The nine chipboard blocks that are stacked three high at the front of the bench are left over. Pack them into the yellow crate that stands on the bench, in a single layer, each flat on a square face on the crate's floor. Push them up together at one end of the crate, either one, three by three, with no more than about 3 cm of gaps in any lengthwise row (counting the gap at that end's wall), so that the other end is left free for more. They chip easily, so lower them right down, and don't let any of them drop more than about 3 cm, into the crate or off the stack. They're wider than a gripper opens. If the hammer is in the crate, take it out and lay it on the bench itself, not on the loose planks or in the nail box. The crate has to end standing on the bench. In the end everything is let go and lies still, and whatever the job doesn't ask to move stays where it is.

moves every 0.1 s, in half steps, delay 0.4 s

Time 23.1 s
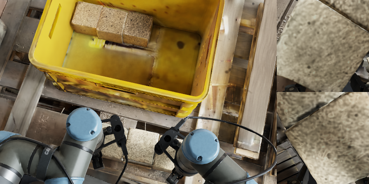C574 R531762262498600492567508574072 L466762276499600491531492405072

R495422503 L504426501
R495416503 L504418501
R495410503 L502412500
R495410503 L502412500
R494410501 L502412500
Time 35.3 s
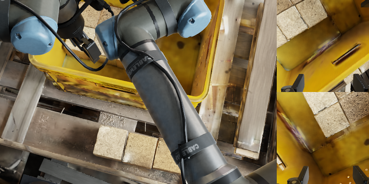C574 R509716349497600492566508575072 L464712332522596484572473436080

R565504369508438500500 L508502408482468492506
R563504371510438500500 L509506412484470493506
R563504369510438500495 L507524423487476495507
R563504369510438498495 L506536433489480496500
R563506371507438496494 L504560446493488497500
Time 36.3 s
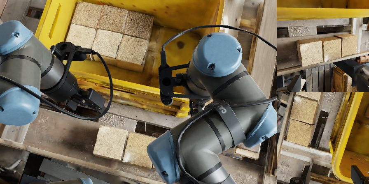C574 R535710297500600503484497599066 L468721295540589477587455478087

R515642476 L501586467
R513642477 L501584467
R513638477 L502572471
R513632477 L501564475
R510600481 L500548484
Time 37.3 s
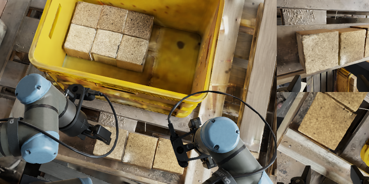C574 R543758279500600506468495595065 L469754282540589477587455479087

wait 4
R500512498 L500510500
R498522498 L502520502
R490546500 L506546501
R486562503 L508562500
R486574501 L510574498
R488574503500502500500 L508574500
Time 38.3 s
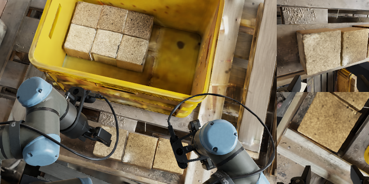C574 R543761279500600505469495595065 L469757282540589477587455478087

R488564503 L512564497
R486556503 L514554497
R480532504 L520532496
R477518505 L523518495
R477504505 L523504495
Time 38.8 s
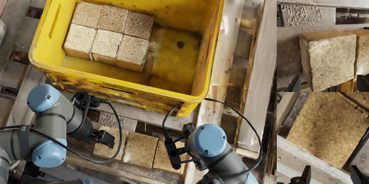C574 R540776279500600505470495595065 L471772282540589477587455478087

R481502506 L520502496
R487498505 L512500497
R491498504 L508500498
R495498503
R495498503
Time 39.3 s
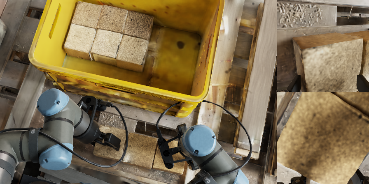C574 R536781280500600505470495595065 L475777281540589477587455478087

R495498503
R495498503
R495498503
R495496503
R495496503
R495496503
R495496503
R495496503
R495496503
R495496503
R495496503
R495494503 L502496500
R495490503 L502494500
R495478503 L502480500
R495468503 L502470502
R493448506 L502450502
R493438506 L502442502
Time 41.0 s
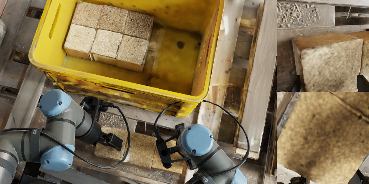C574 R536781280501600505470496595066 L476776280540589477587455479088

R491422506 L502426502
R493416504 L502420502
R493410504 L502412502
R493410504 L502412502
R493410504 L502412500
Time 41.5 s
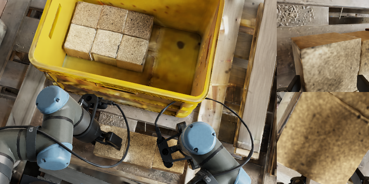C574 R536771280501600505470496595066 L476766281540589477587455479088

R493408504 L502414500
R493410504 L502414500
R493410506 L502412502
R493410504 L502412502
R493408504 L502412502
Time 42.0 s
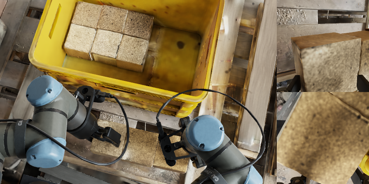C574 R536751280501600505470496595066 L476747281540589477587456479088

R495408503 L502414500
R495410503 L502412500
R494412510 L501416506
R493416514 L501418512
R492420528 L499424525
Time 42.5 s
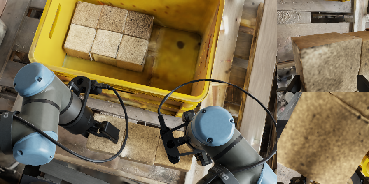C574 R536732280501600505470496595066 L476727281540589477587456479088

R489426535 L497426533
R487436554 L495438552
R485444563 L494446563500502500500
R485458579 L493462577
R483468588 L492468586
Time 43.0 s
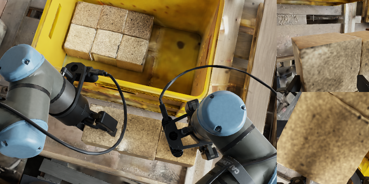C574 R535714284501600505470495595066 L475709285540589477587456479088

R481482600 L491484596
R479488607 L489490605
R477494610 L487496607
R476494612 L488496611
R477496610 L489498607
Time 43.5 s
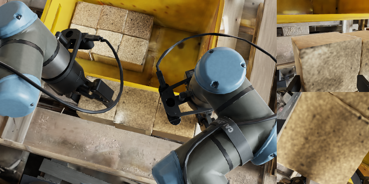C574 R533705301501600505470496595066 L473701302539589476587456478088

R477496608 L491498605
R480496593 L493498588
R481494578 L494496575
R483496553500502502500 L499498549
R486496538 L500496535
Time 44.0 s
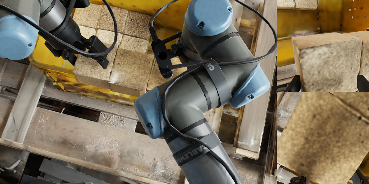C574 R529705326501600505470496595066 L469701327539589476587456478088

R488496519 L503498516
R490496510 L506496507
R490496502 L506498499
R490496502 L506496499
R490496502 L506496499
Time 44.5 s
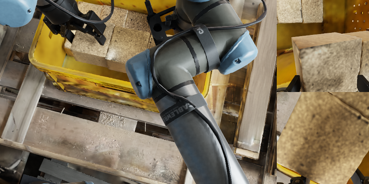C574 R528705338501600505471496596066 L468701339539589477587456478088

R490496502 L506496499
R490496502 L506496499
R490496502 L506496499
R490496502 L506496499
R490496502 L506496499
R490496502 L506496499
R490496502 L506496499
R490496502 L506496499
R490502502 L506504499
R490510502 L506510499
R490530502 L505532497
R490546500 L505546497
R490570500 L505570495
R490582500 L505580497
R490594500 L505594497
R490600500 L506598499
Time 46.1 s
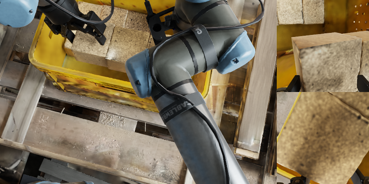C574 R528710338502600504471496596066 L468706339539589476587456478088

R490604500 L506606499
R490606502 L506606499
R490604502 L506604499
R490602502 L506602499
R490594502 L505596497
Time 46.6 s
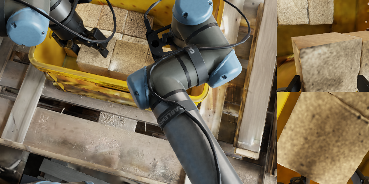C574 R528732337501600505471496596066 L468728338539589477587456478088

R490590502 L505590497
R490580502 L506580499
R490574502 L506576499
R490564502 L506566501
R491558504 L506560499
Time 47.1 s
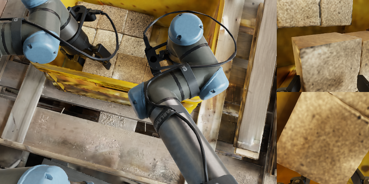C574 R528755337501600505471496596066 L467751338539589477587456478088

R491548504 L506550501
R493544506 L508544500
R493536506 L508536500
R493532506 L508532500
R491522504 L508524498
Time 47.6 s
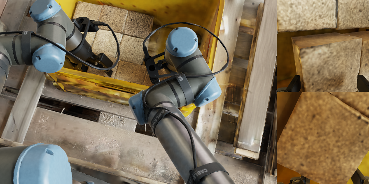C574 R527770337501600504471496596066 L467766338539589477587456478088

R491516504 L508518498
R493508504 L508510498
R493506504 L508508498
R493502504 L508504498
R492500502 L508502498
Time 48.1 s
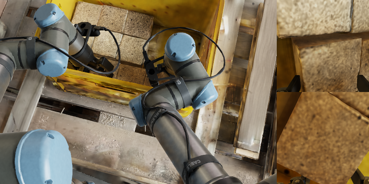C574 R528777338501600504471496596066 L468773339539589477587456478088

R492500502 L507500496
R492500502 L507500496
R492500502 L507500496
R492500502 L507500496
R492500502 L507500496
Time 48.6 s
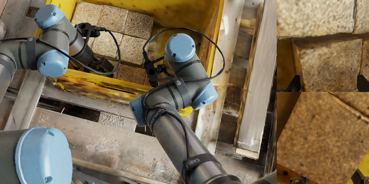C574 R528778338501600505471496596066 L468773339539589477587456478088

R492500502 L507500496
R492500502 L507500496
R492500502 L507500496
R492500502 L507500496
R492500502 L507500496
R492500502 L507500496
R494500501 L503500497
R496498501 L500500498
R498498500 L494486499
R502498500 L492472500
R500498500500502502500 L493444504
R500498500500506502500 L493428506
R495498503500526502500 L494400510502502500500
R491498504500544502500 L492386512
R485498505501562504500 L492370518503502503500
R479500505501568504500 L490368519
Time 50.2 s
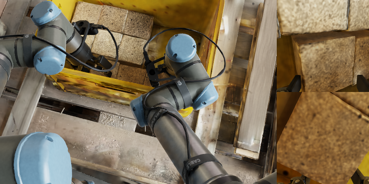C574 R528778338500600505472496596066 L467766339540589476587455478087

R476500503501566504500 L484370536506500507500
R474498502501562504500 L479378552506500509500
R464498504500540502500 L471386570509500514500
R453498509500524502500 L469392574507500515500
R441500513500506502500 L475412563507500511500
